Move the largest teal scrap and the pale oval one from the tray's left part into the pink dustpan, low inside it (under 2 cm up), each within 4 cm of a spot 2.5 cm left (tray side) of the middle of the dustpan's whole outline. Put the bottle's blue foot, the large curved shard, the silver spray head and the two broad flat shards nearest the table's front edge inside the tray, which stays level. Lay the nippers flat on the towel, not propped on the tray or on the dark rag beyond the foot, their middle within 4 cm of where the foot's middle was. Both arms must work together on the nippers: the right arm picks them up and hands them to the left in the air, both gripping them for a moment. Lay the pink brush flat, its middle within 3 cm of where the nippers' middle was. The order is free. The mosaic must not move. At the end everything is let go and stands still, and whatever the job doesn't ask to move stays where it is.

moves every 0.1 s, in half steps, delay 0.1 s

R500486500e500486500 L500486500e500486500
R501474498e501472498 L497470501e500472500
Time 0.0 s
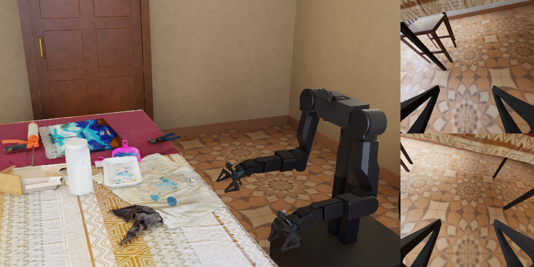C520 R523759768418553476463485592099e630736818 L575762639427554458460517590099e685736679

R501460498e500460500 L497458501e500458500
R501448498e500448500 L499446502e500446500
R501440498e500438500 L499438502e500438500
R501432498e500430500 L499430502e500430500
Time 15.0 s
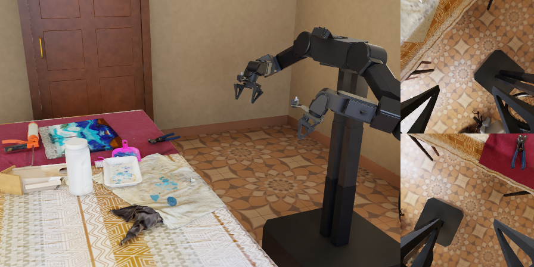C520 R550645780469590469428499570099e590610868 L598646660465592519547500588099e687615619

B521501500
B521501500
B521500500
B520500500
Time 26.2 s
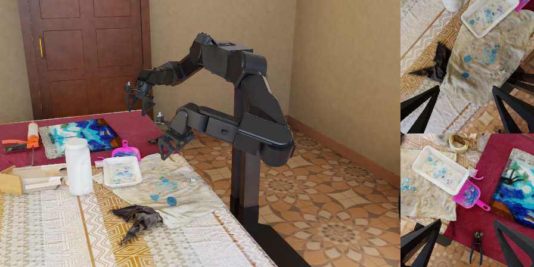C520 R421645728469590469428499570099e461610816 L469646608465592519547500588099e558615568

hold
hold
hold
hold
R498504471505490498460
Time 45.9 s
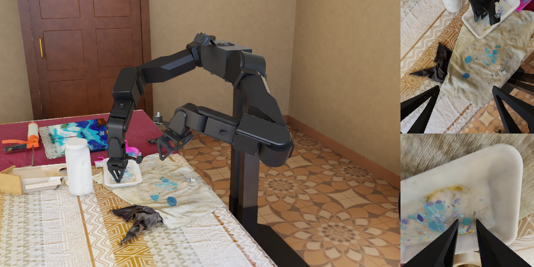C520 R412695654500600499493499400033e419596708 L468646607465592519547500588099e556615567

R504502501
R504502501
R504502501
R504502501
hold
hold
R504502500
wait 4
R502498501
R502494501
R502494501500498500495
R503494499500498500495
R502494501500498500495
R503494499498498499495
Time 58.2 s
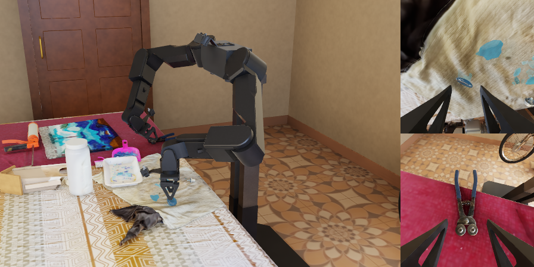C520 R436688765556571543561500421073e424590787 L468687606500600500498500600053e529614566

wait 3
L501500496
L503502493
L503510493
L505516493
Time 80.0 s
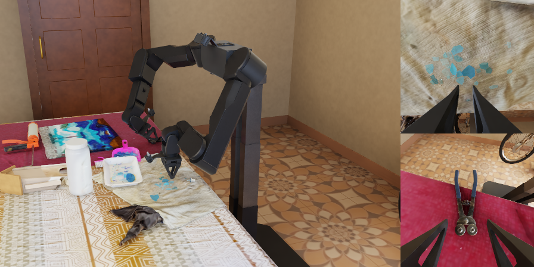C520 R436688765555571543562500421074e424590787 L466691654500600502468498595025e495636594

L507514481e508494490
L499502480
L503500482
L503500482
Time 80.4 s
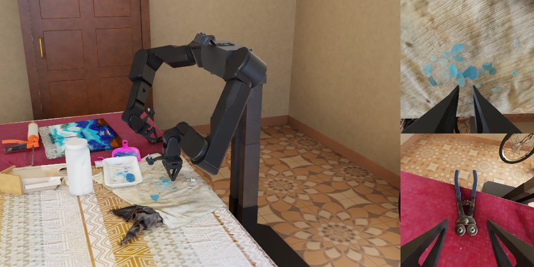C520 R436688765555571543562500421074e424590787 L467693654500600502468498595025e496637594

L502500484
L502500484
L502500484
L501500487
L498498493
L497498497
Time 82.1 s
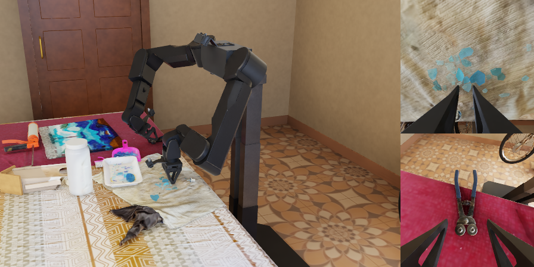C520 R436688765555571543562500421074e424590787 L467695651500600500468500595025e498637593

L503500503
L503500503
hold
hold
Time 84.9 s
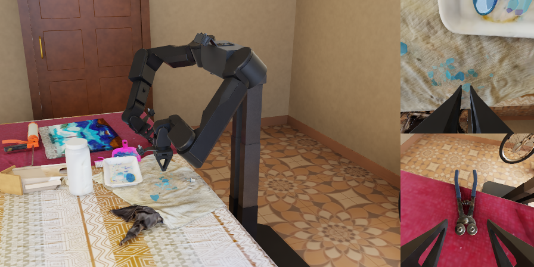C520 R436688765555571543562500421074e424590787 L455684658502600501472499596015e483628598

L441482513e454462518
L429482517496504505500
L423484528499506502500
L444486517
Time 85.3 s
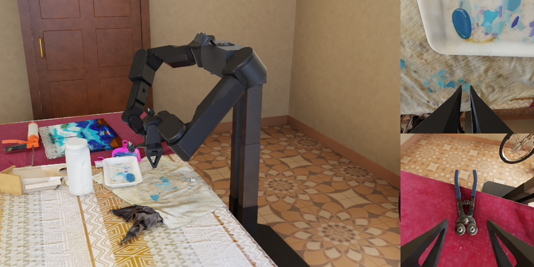C520 R436688765555571543562500421074e424590787 L446682663502600501475500597015e476624602

L445492508
L435496517497502501500e462470530
L418492528499504504500e453464544
L433484512497502507500
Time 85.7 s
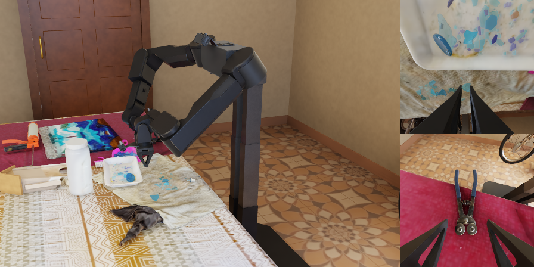C520 R436688764555571543562500421074e424590787 L436683668503600502477499597015e470622609

L450506506497500501500
L453520511
L450518517499500502500
L460512514
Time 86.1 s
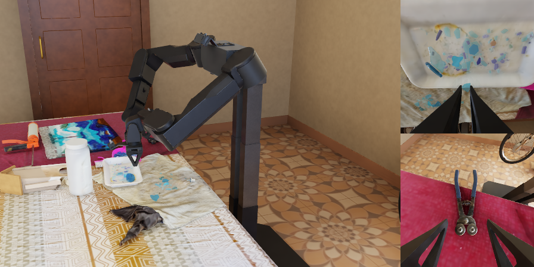C520 R436688765555571543562500421074e424590787 L425685671501600500480500598015e465620615

L474510505e486488518
L488514502e493494512
L491512496
L495514496
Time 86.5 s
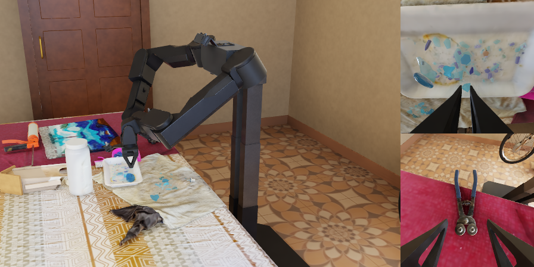C520 R436688765555571543562500421074e424590787 L421688673501600501479499598015e464620619

L498514499
L503518503
L505518504
L504518501
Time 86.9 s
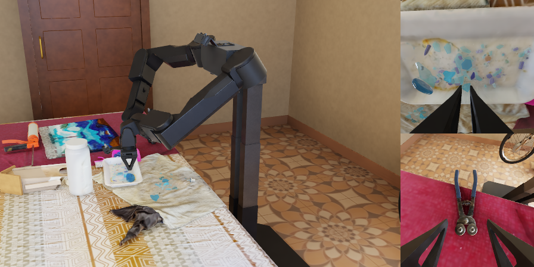C520 R436688765555571543562500421074e424590787 L420691673500600501479499598015e464621620

L502512501
L503506503500502500514
L502502505500502500513
L503500503500502500507
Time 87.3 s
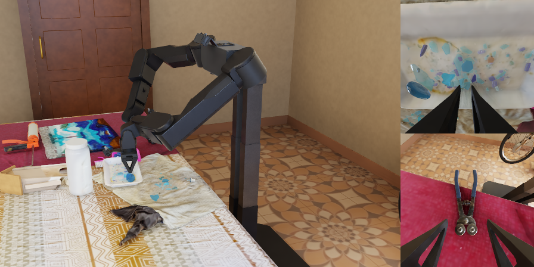C520 R436688765555571543562500421074e424590787 L420693672500600501479500598027e464622620

hold
hold
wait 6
L505470498
L508442497
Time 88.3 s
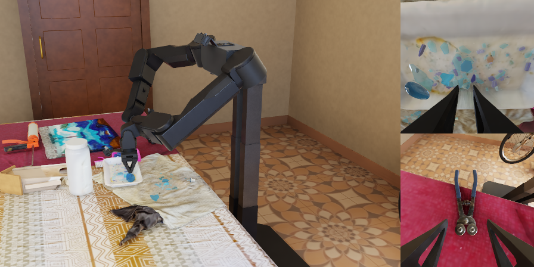C520 R436688765555571543562500421074e424590787 L421693673501600500479500598027e464622620

L528442489501504503511
L538452468500502506511
L556470462499500504506
L564478469
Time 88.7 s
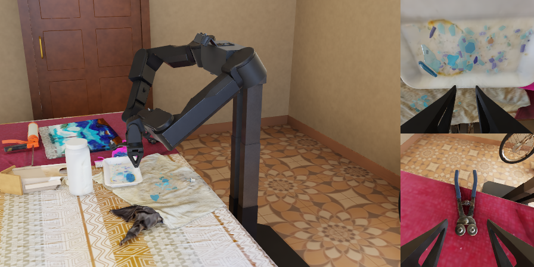C520 R436688765555571543562500421074e424590787 L430685670501600500478500598036e466620614

L567480477
L570486476
L574492475
L576494476
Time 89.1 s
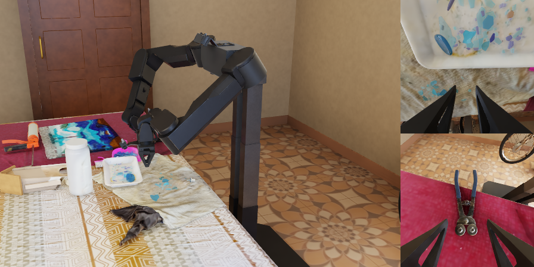C520 R436688765555571543562500421074e424590787 L443683666500600500479500598036e471621606

L574492475
L575494473
L575494473
L574496475
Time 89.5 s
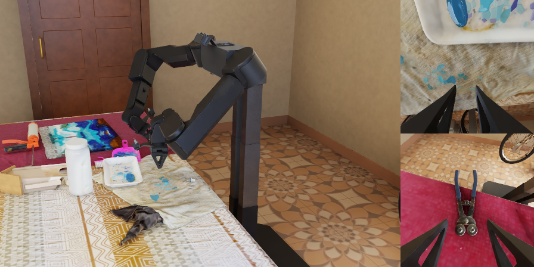C520 R436688765555571543562500421074e424590787 L455682661498600500480500598036e478625600

L580500476
L591510476502500490500
L582520472500500494500
L543502478
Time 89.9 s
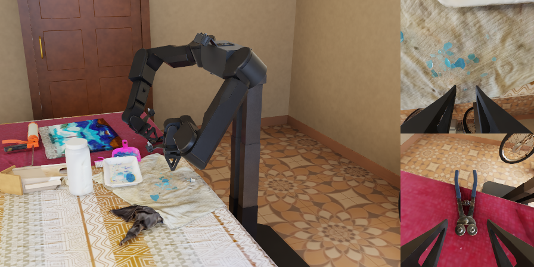C520 R436688765555571543562500421074e424590787 L469684657498600500481500598036e488631595

Re498496493 L521490491
L528484489
R504498500 L542494480
R503496497 L546492482
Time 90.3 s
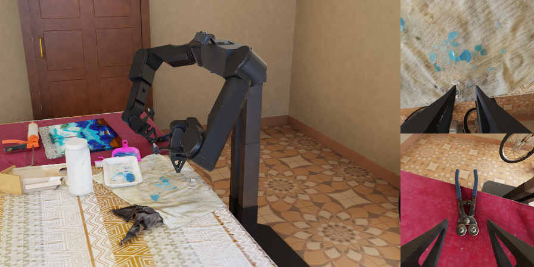C520 R436689765555571543562500421074e424589786 L475684655498600500481500598036e494633593

R501498496 L537492482
R501500496 L529492486
R503500497 L534496483
R503502497 L527502485
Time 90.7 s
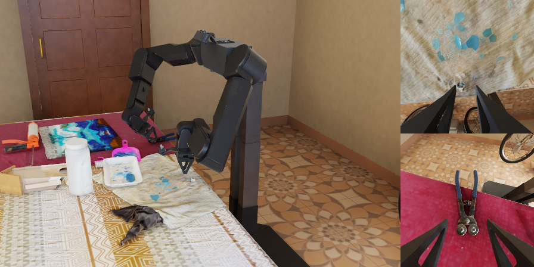C520 R436688765555571543562500421074e424589786 L481684654499600500481500598036e500634591

R503502497 L515508489
R503504497 L514510491
R503504497 L511508487
R503502497 L504506484e503492486
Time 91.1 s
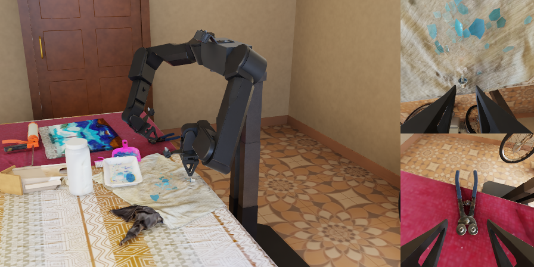C520 R436688765555571543562500421074e424589786 L485687653500600500482500598036e504636591

L504508484e501490487
L500500483
L501498486
L503496488
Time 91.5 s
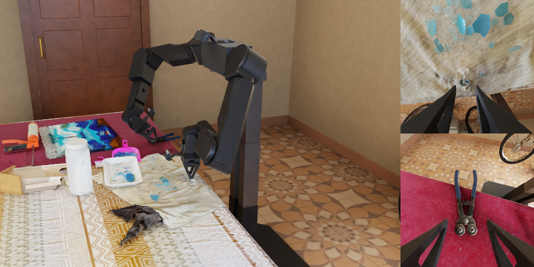C520 R436688765555571543562500421074e424589786 L486689652500600500481500598036e505636590

L503496493
L501494492
L501494492
L501494492
L500494494
L497494497
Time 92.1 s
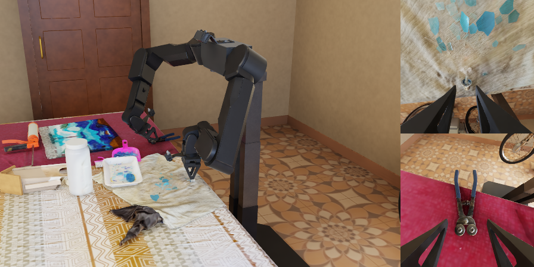C520 R436688765555571543562500422074e424589786 L486689651500600500481501598036e506635589

L496496499
L497496497
L499496497
hold
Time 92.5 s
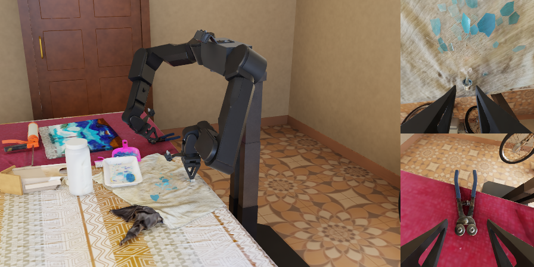C520 R436688765555571543562500422074e424589786 L486689651500600500480500598036e506635589

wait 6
L500500504
L502502507
L501510509
L502516507
L504520506
L504522501
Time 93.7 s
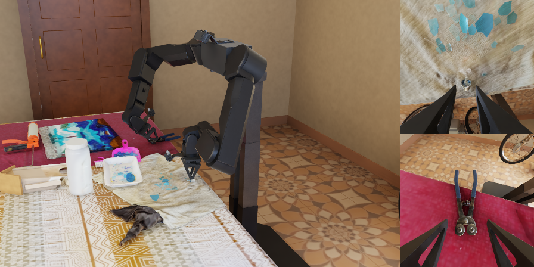C520 R436688765555571543562500422074e424589786 L486690652499600501481499598036e508636589

L501522498
L503524499
L503520499
L503514497499498497495
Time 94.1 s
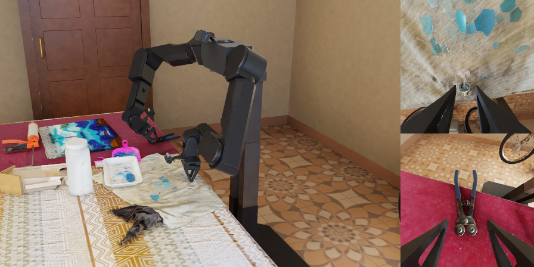C520 R436688765555571543562500422074e424589786 L486693652499600501481499598036e510638590

L501510498499498497495
L504508495497498497495e493496502
L504510495497498497495e493496502
L497504497497500501495
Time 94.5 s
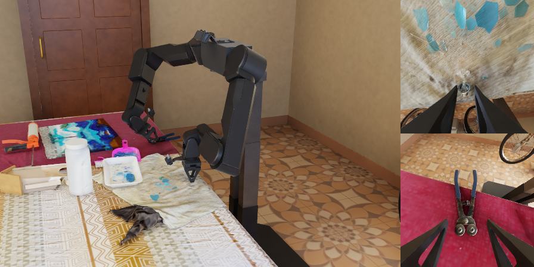C520 R436688765555571543562500422074e424589786 L487694653501600502480498598030e511638590

L497502497497500501495
L498502499498500499495
L500500500498500499495
L498498499500500500495
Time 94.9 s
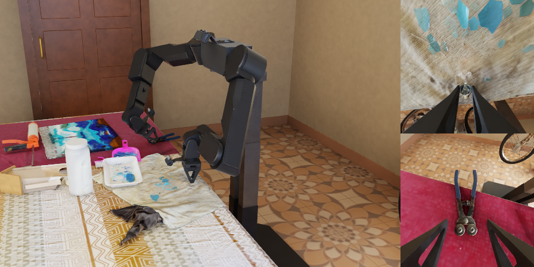C520 R436688765555571543562500422074e424589786 L487695652501600500480500598022e510638590

L497496503502502501495
L496496500500500500495
L500496500500500500495
L496496500499500502495
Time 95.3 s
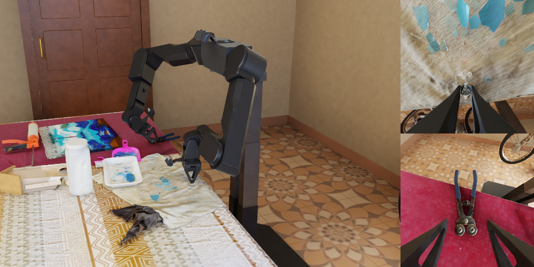C520 R436688765555571543562500422074e424589786 L487695652501600500480500598020e510638590

L499496502500500500508
L499496502
L499496504
L501498503
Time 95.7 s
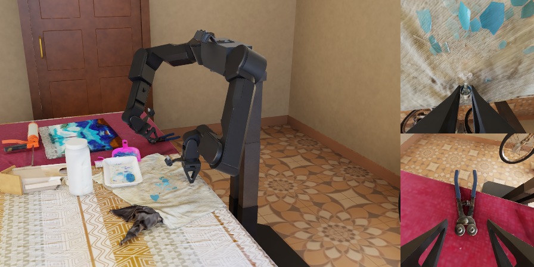C520 R436688765555571543562500422074e424589786 L486694652500600500480500598020e509638590

L501498503
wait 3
L499482502
L499466502
L465444508503508503500
L438432514505514504500
L421444514502516505500
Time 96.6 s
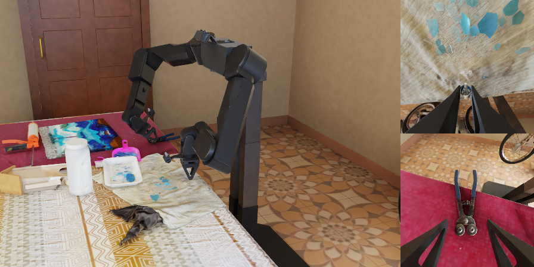C520 R436688765555571543562500422074e424589786 L481687652502600499483501598020e501633590

L426464514502520505500
L430478509501518503500
L448486497499506502500e460460499
L437486497498506506500e452452503
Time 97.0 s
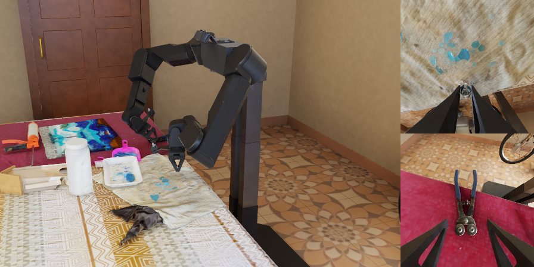C520 R436688765555571543562500422074e424589786 L472683655503600502496499600020e492626590

L423482500497516507500
L421490503497516501500
L445494498497506501500
L438490495499504504500
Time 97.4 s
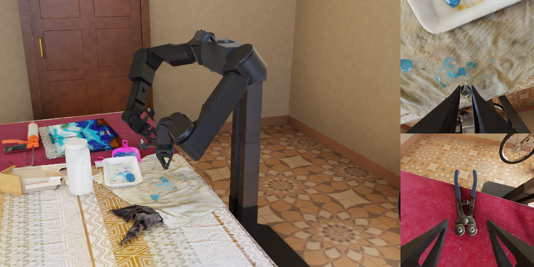C520 R436688765555571543562500422074e424589786 L458681656501600500508500600020e482618592

L433492502500512500500e462456509
L412490500499512504500e450446517
L428486493494508509500
L446500494497506501500
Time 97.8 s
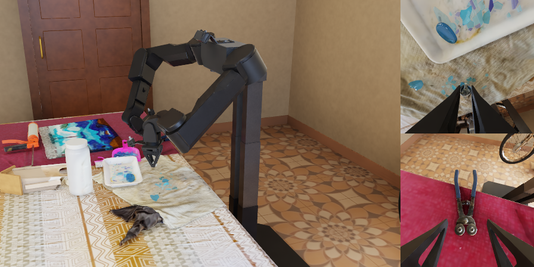C520 R436688764555571543562500422074e424589785 L446679658500600501517499599020e476612594

L444506501499514497500
L420502501497514501500
L438494495497506503500
L441500492497504501500e471468519
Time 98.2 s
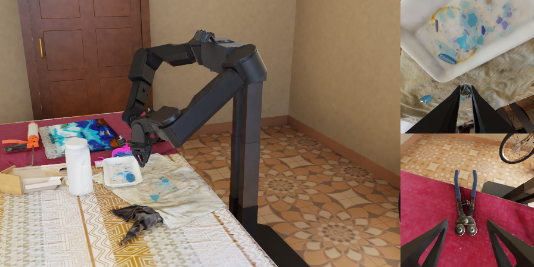C520 R436688765555571543562500422074e424589786 L434680659500600500529500596020e470608598

L436506499500512500500e468468526
L412502493496514505500
L441502492497506503500
L449514488496504500500
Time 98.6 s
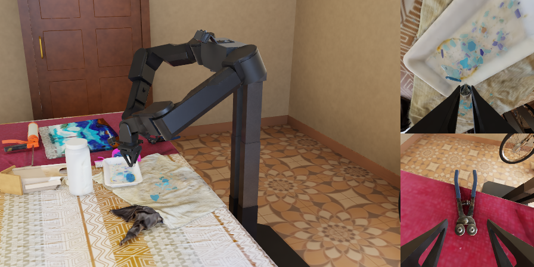C520 R436688765555571543562500422074e424589786 L423681661500600501538499592020e465604604

L448520495498512499500
L442520494497508501500
L452514492497504501500
L466510489497502501500
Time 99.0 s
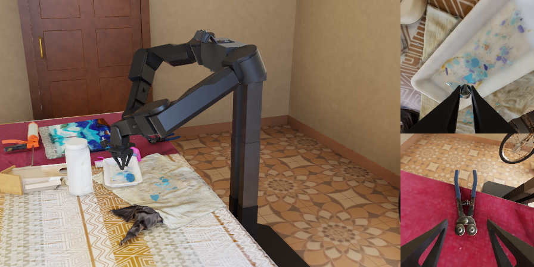C520 R436688765555571543562500422074e424589786 L414686662501600501547499588020e462604609

L480514490
L490516492
L498520493
L503520497
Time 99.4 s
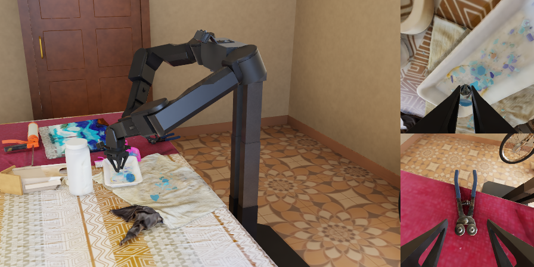C520 R436688765555571543562500422074e424589786 L410687661499600500548500588020e460604612

L505522498
L508526501
L512530503
L512524503
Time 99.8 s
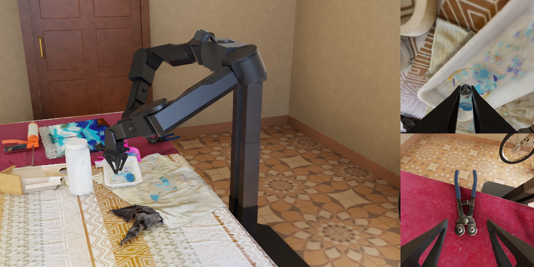C520 R436688765555571543562500422074e424589786 L410690661499600500547500588020e460605613

L511518500499500497514
L509512499501500498513
L510512502501500498508
L511512500
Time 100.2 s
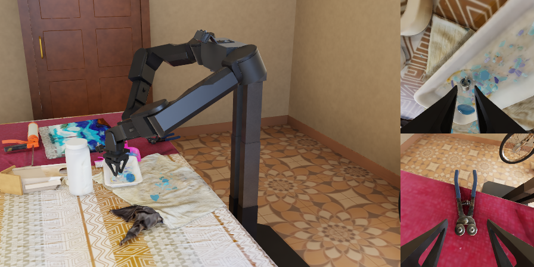C520 R436688765555571543562500422074e424589786 L410690661499600500548500588032e460605613

L511512500
L507508498
L503502499
hold
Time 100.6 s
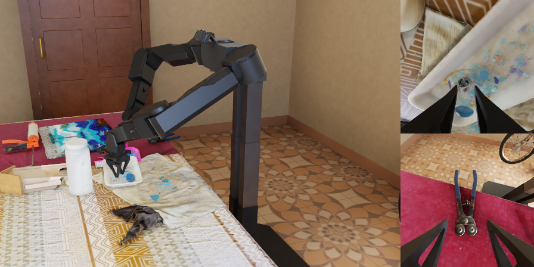C520 R436688765555571543562500422074e424589786 L411692661500600500548500588032e461606613

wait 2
L504470495
L508442490
L527440476502514501518
L532446452502524505518
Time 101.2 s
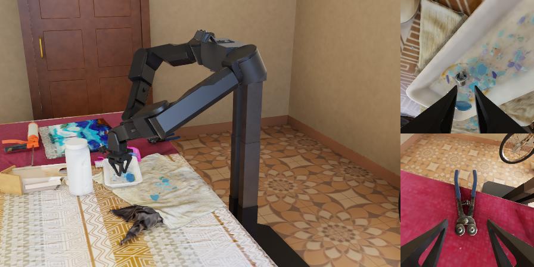C520 R436688765555571543562500422074e424589786 L415688660502600500550499586040e462605609

L540460441501524503509
L549472442500526500500
L549476446499528502500
L547476445499524502500
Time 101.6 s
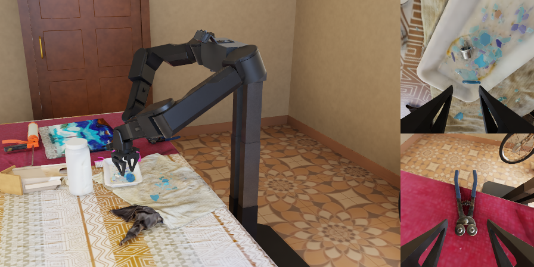C520 R436688765555571543562500421074e424589786 L422685650502600500563499578049e467600598

L549478442499524502500
L548480444501526503500
L550480444501524503500e549476442
L550484442499524502500e550480444
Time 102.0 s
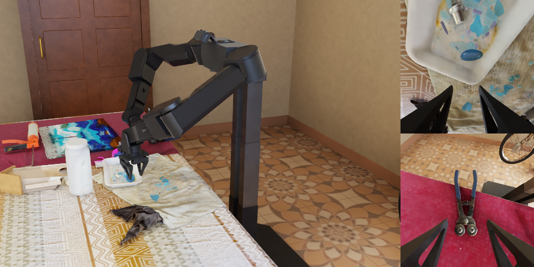C520 R436688765555571543562500421074e424589786 L432684640501600500576499565049e475596587

L553488448502522501500
L552490450502522501500
L553494448500524500500
L543492450499520502500
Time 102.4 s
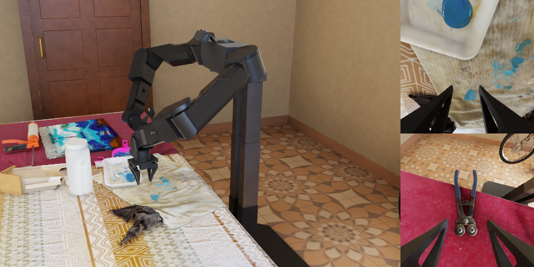C520 R436688765555571543562500421074e424589786 L442686629501600501586499551049e483594579

L534490457499516502500
L528490468499514502500
L517486479499508502500
L508492486499506502500
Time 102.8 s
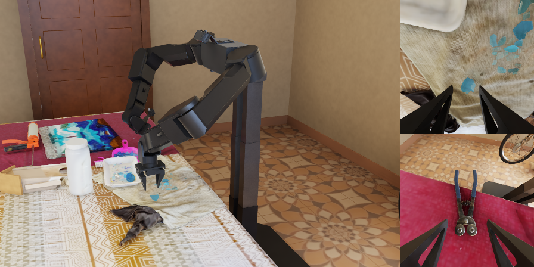C520 R436688765555571543562500421074e424589786 L450688622501600500591499541049e488592574

L504498489501506503500
L505502487e511502494
L505504483497500501500
L507508483
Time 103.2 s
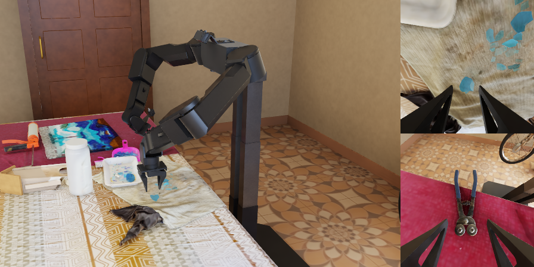C520 R436688765555571543562500421074e424589786 L450689621500600500593500536049e489592574

L506508485500500500500
L506508485
L505506483
L505502487
